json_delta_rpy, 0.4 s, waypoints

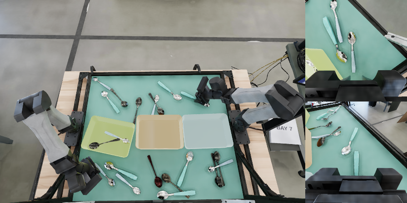R 184 -252 14, 35 65 -67, 88 -47 -1, 37. L -204 343 52, -6 -23 -97, -69 71 -13, 37. Camera -297 19 1019, 42 0 -91, -1 -100 -1

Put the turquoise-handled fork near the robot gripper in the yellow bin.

{"right": {"position": {"x": -1.1, "y": 2.0, "z": -1.5}, "rotation": {"roll": 0.3, "pitch": 0.8, "yaw": -0.3}, "grip": 0.49}, "left": {"position": {"x": 3.3, "y": -9.7, "z": 10.7}, "rotation": {"roll": -3.8, "pitch": 2.8, "yaw": 2.3}}}
